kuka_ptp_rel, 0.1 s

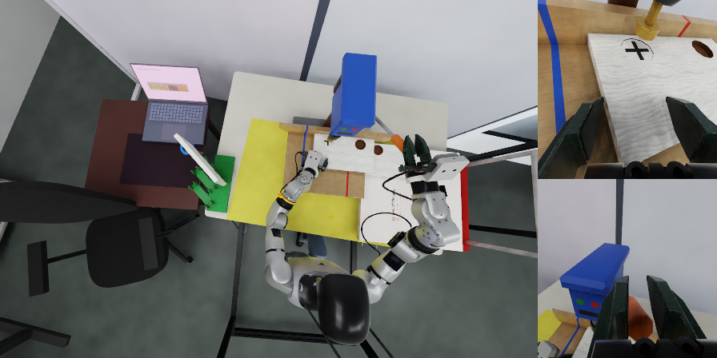R joints -119 -49 25 36 64 67 -13, 430 -132 453, 98 20 -5, 21 -97 8, 17. L joints -70 20 -18 26 -64 51 22, 454 9 119, 77 -41 -50, -31 -91 28, 61. Camera 234 196 884, 13 2 -99, 12 -99 0

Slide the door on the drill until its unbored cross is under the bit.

R: PTP_REL {A1 0.00, A2 0.01, A3 0.00, A4 0.00, A5 -0.06, A6 0.00, A7 0.00}
R: GRIP(15.7)
L: PTP_REL {A1 0.00, A2 0.20, A3 -0.24, A4 -0.18, A5 0.15, A6 0.11, A7 -0.22}
L: GRIP(59.9)
